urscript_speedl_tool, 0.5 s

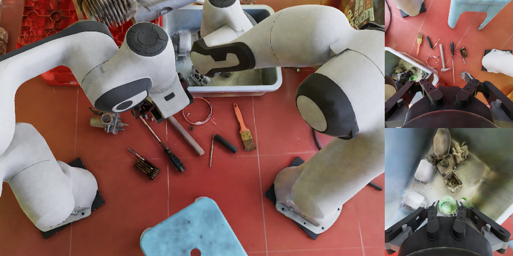R 88 1081 547, 0 100 1, 57 1 -82, 45. L -58 880 313, 1 100 0, -84 1 -55, 85. Camera 1185, 2 96 28, 100 -2 0

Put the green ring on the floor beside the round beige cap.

speedl(in_tool([0.246, 0.059, -0.138, 0.00, -0.01, -0.08]), a=5) # right
rq_move(241) # right
speedl(in_tool([0.000, 0.000, 0.000, 0.00, 0.00, 0.00]), a=5) # left
rq_move(0) # left
